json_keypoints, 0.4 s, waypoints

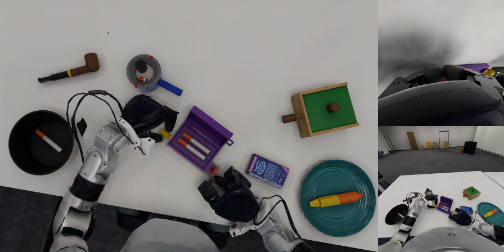R 201 -50 12, 45 48 -76, -9 87 49, 0, tips -18 77 115, -17 93 116, -53 46 56. L 279 92 14, -27 -39 -88, 83 -56 -1, 17, tips 6 72 122, 12 105 121, 51 52 62. Camera 234 20 751, 10 2 -99, 22 -98 0
{"right": {"points": [147.6, -107.1, 103.2, 202.0, -58.7, 7.3, 200.3, -41.3, 17.2], "thumb": [-17.7, 77.3, 115.0], "index": [-16.6, 93.3, 115.6], "middle": [-52.7, 46.4, 55.7]}, "left": {"points": [311.2, 138.8, 120.1, 294.0, 81.9, 14.2, 263.1, 102.7, 14.6], "thumb": [6.2, 71.9, 122.0], "index": [12.1, 104.6, 120.9], "middle": [50.7, 51.9, 61.7]}}

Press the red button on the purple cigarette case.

{"right": {"points": [142.6, -121.6, 104.1, 197.3, -73.1, 8.5, 195.8, -55.9, 18.5], "thumb": [-17.8, 77.3, 115.0], "index": [-16.7, 93.4, 115.6]}, "left": {"points": [311.1, 139.1, 120.1, 286.8, 87.0, 14.2, 270.2, 98.2, 14.5], "index": [12.2, 104.9, 121.0]}}
